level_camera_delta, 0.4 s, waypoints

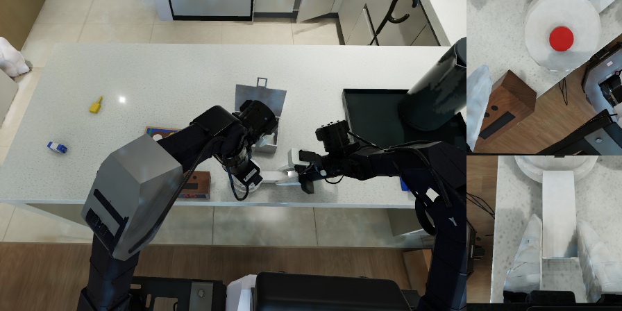R 127 657 251, -80 60 2, 4 2 100, 26. L 17 580 245, 12 98 14, 70 2 -71, 97. Camera 691, 0 90 43, 100 0 0

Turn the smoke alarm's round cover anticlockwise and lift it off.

R491494500501497502474 L500500500500500500501
